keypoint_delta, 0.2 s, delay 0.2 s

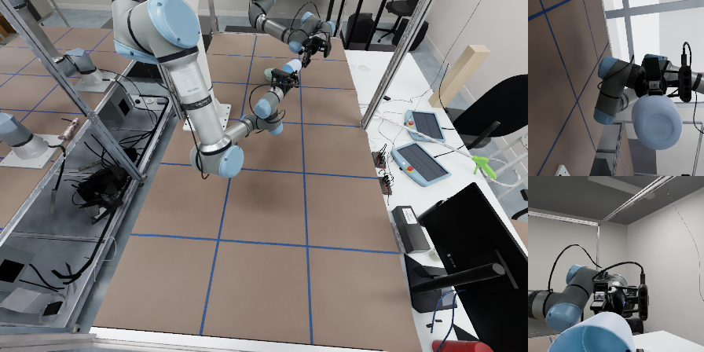R 165 636 1076, 54 -8 84, 84 -1 -54, 6. L 204 659 1227, -60 22 -77, -15 -97 -17, 88. Camera 998, 1 82 57, 100 -1 0

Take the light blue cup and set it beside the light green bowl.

R500500500505500497495500503 L488486429503465509483469486
